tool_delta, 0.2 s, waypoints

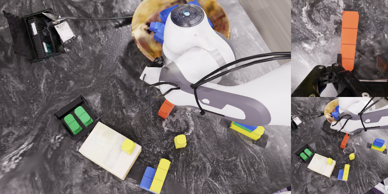R 85 829 382, 0 100 -1, -86 0 51, 61. Camera 930, 0 92 38, 100 0 0

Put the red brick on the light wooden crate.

R515488517499499505499
